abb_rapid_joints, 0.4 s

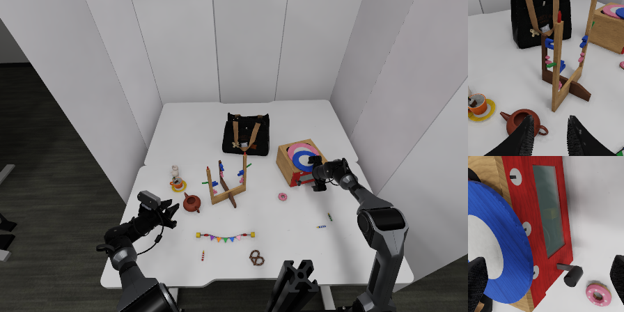R joints 2 115 -90 -1 35 89, 520 -259 141, 56 5 -83, -83 -8 -56, 100. L joints 39 65 -38 -75 63 107, 303 305 255, 77 -46 -44, -51 -86 -1, 26. Camera -129 78 961, 68 1 -73, 0 -100 -2
T_ROB_R: MoveAbsJ [1.9,115.1,-89.5,-0.8,35.0,89.4], vmax, fine, tool0;
T_ROB_R: g_MoveTo 100.1;
T_ROB_L: MoveAbsJ [38.7,65.4,-37.7,-75.4,63.5,106.7], vmax, fine, tool0;
T_ROB_L: g_MoveTo 26.2;

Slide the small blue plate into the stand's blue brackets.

T_ROB_R: MoveAbsJ [1.9,110.8,-74.6,-1.8,11.6,90.4], vmax, fine, tool0;
T_ROB_R: g_MoveTo 65.1;
T_ROB_L: g_MoveTo 26.9;
